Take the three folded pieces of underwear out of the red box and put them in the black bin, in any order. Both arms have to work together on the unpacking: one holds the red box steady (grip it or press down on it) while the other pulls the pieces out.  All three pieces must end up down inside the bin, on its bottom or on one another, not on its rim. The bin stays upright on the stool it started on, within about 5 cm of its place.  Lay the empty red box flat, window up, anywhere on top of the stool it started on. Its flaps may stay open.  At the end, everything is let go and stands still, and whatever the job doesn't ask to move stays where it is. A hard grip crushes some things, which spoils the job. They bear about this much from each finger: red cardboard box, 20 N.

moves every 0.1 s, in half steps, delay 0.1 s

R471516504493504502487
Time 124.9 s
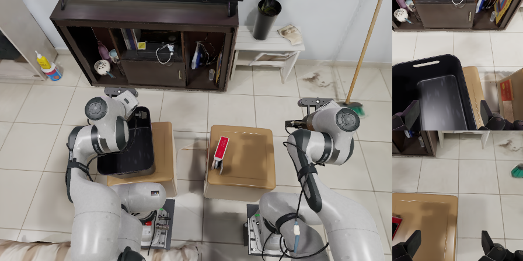C562 R606723374504589546600498495089e585673225 L424722385502587549600501494089e438673234

R442532506488508504487
R408548510481512505490
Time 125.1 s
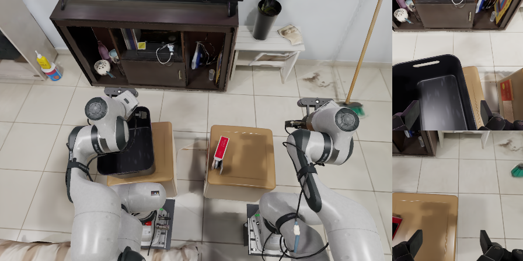C562 R605724374504589545600498495081e585673225 L424722385502587549600501494089e438673234

R389560511476516506500
R376566515472518506500
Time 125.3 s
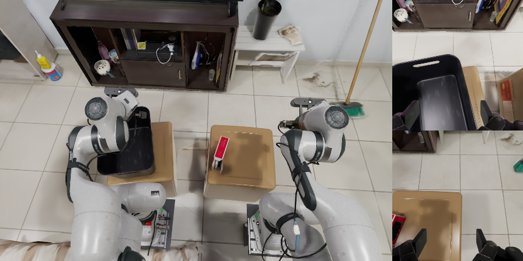C562 R596728374505591540600499492076e585670227 L424722385502587549600501494089e438673234

R372570515469520507500
R369572518467520509500
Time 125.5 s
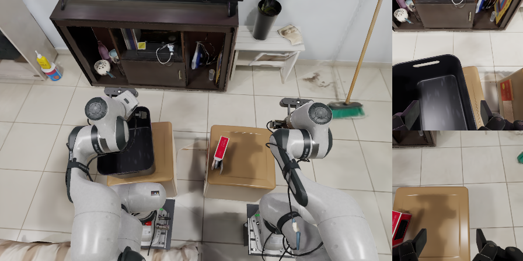C562 R589733374505593536599499488076e585667230 L424722385502587549600501494089e438673234

R368570520466520510500
R371570523466520510500
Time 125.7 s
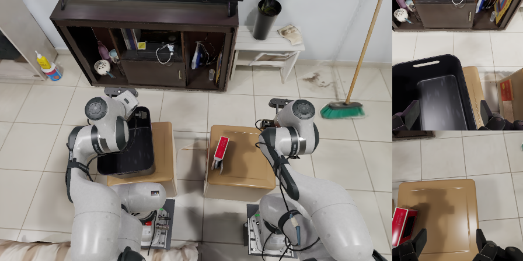C562 R580738375505596529599500484076e585663236 L424722385502587549600501494089e438673234

R374570522466522510500
R384574522467520509500
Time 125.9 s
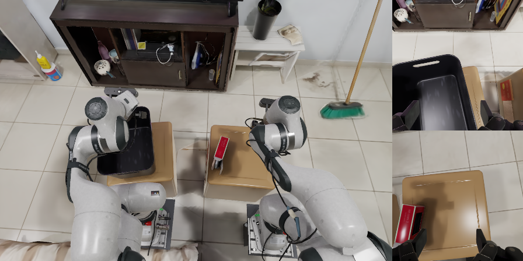C562 R569745375504598520598500478076e584656245 L424722385502587549600501494089e438673234

R393578521469520509500
R413584520471518508500
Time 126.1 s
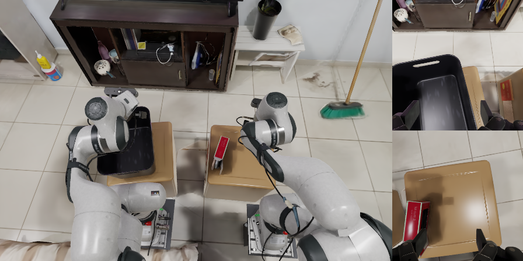C562 R563749376504599514597500475076e583653252 L424722385502587549600501494089e438673234

R427588521475516510500
R447580520482514508500
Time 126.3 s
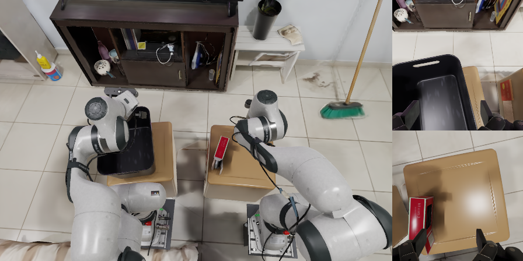C562 R557757376503600506596499471076e582649263 L424722385502587549600501494089e438673234

R460572519486510508500
R473546515493508506500
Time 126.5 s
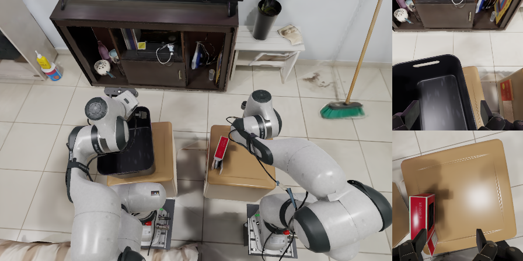C562 R555762376502600502595499469076e581647268 L424722385502587549600501494089e438673234

R480522514496506505500
R484504513499506504500
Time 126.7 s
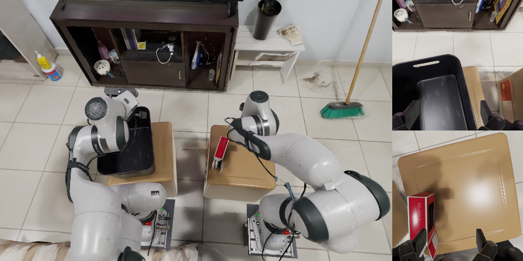C562 R554766377501600500595499469076e581646273 L424722385502587549600501494089e438673234

R487496512
R487494510
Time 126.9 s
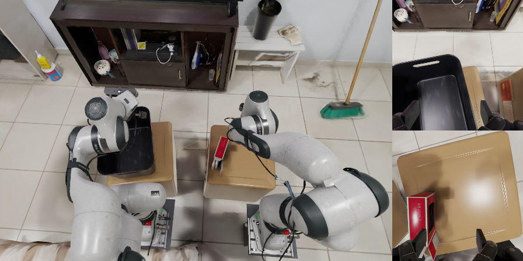C562 R554767377501600499595499468076e581646274 L424722385502587549600501494089e438673234

R488496508
R491498507
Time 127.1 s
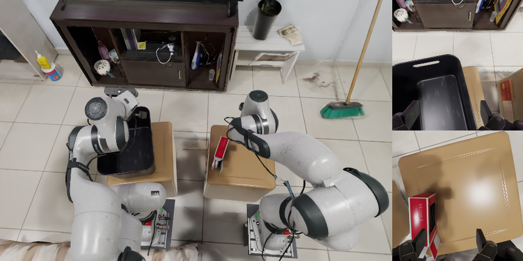C562 R553767378501600499595499467076e581646274 L424722385502587549600501494089e438673234

R493500506
R499502504
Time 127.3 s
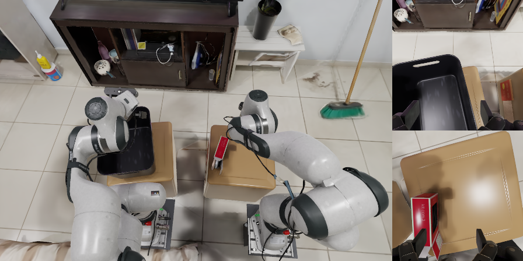C562 R552766378500600500594500467076e581646274 L424722385502587549600501494089e438673234

hold
hold
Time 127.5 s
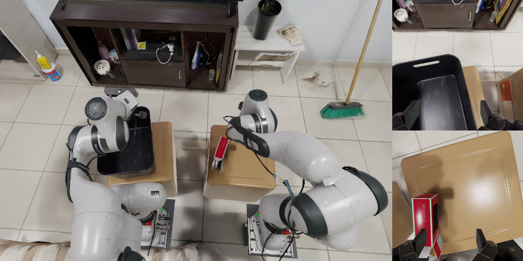C562 R552766378500600499594500466076e581646275 L424722385502587549600501494089e438673234

hold
hold
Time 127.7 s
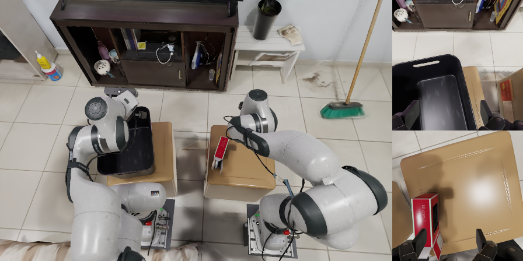C562 R552767378500600499594500466076e581646275 L424722385502587549600501494089e438673234

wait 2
R500520500
R500542500
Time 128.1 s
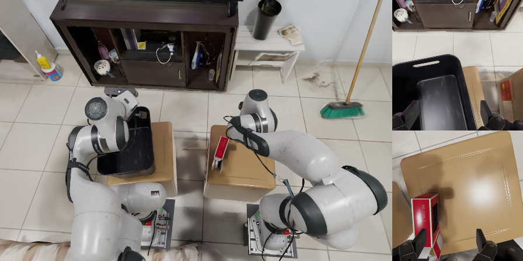C562 R552767378500600499594500466076e580646276 L424722385502587549600501494089e438673234

R503564499
R504578495
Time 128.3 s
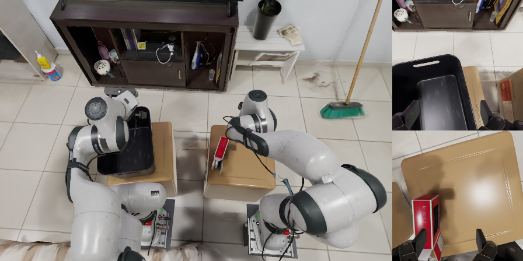C562 R552769379500600500594500466076e580646277 L424722385502587549600501494089e438673234

R505582493
R505580493
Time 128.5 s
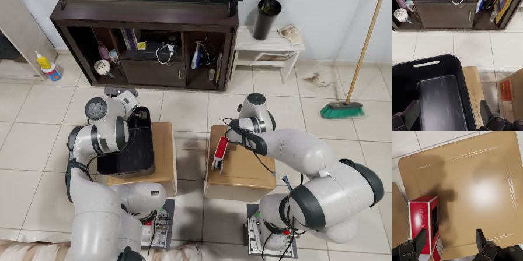C562 R551774379499600500594501466076e580646281 L424722385502587549600501494089e438673234

R506558496
R506534496
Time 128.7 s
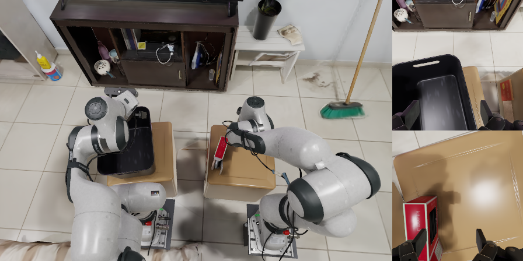C562 R551780379499600499594501466076e580645285 L424722385502587549600501494089e438673234

R508516497501498496479
R508504497503498497479
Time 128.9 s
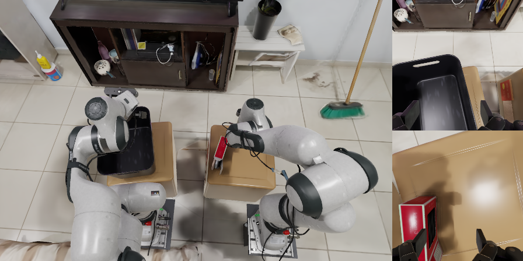C562 R551782379498600499594501466074e580645288 L424722385502587549600501494089e438673234

R508502497504498495482
R510502495501498496493
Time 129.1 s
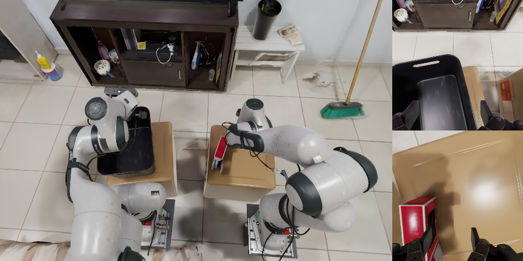C562 R551782379498600499594501466058e580645288 L424722385502587549600501494089e438673234

R510502495
R510500495
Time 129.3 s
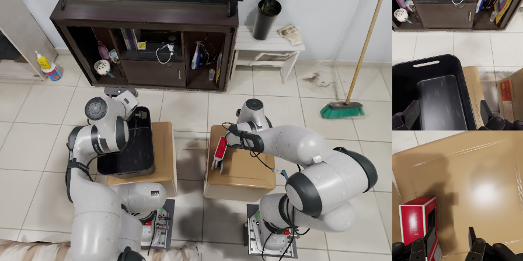C562 R551783379499600499594501466054e579645288 L424722385502587549600501494089e438673234

R508500497
R505498498
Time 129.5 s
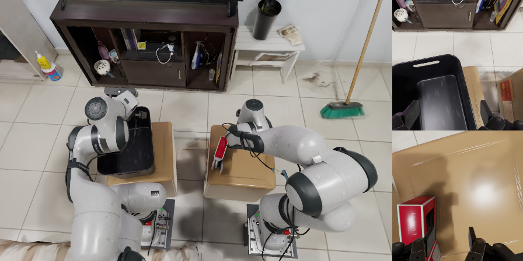C562 R551783378499600499594500467054e579645288 L424722385502587549600501494089e438673234

R504496500
R502496501
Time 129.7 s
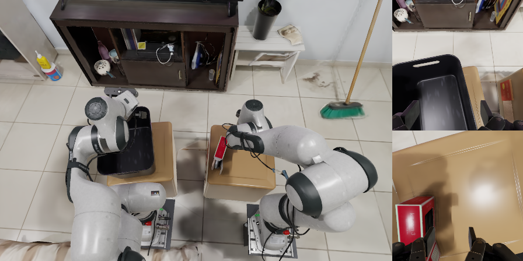C562 R552783378500600499594500467054e579645288 L424722385502587549600501494089e438673234

hold
hold
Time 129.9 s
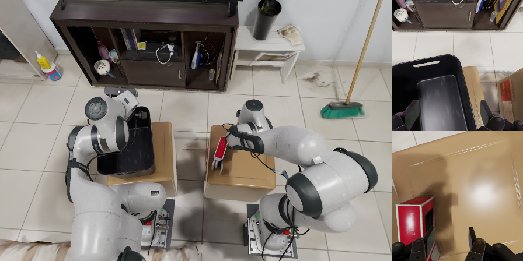C562 R552783378500600500594500467054e580645287 L424722385502587549600501494089e438673234

hold
R501500498500522500500
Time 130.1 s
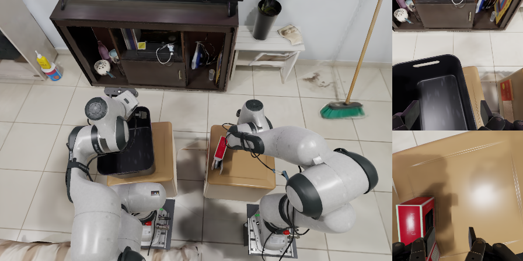C562 R552783378500600500594500467054e580645287 L424722385502587549600501494089e438673234

R501500498500544500500
R500500500500560500500 L523514513501514498468
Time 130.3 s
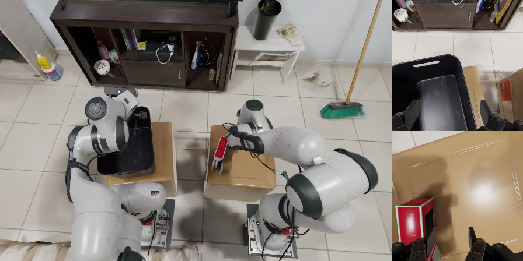C562 R552783378500600500592500461054e579645287 L424722385502587549600501494089e438673234

R500500500500568500500 L547528529503530497468
R496500499500572500500 L570540542504544495471
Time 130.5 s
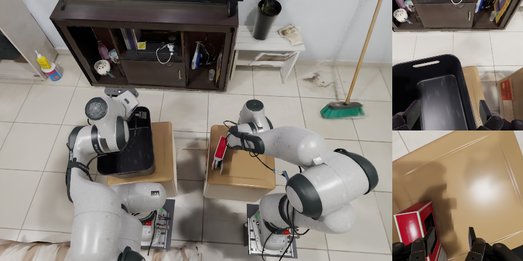C562 R553783379500600500585500447054e579645287 L425722385503587549600501492082e437673234

R494500498500572500500 L588548551505550491480
R493500497499574502500 L594552551504554491490
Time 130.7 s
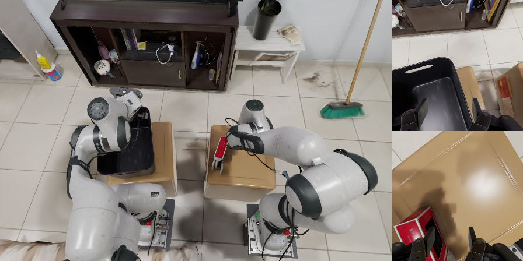C562 R553783379501600500574499433054e579645287 L429725388508587549598502482063e433671236

R493500497499574502500 L596552550504554491500
R491500496499574502500 L599550544504554491500
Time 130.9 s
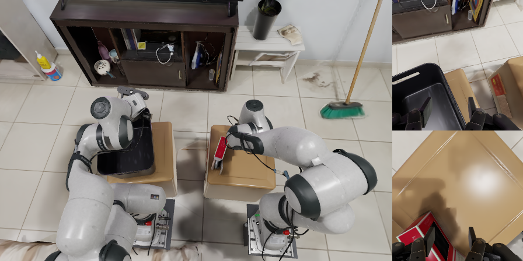C562 R553783379501600500560499420054e578646286 L436729391516586548595500469057e427668239

R489500496500574504500 L599550543505554491500
R489500496500576504500 L602548535505554491500
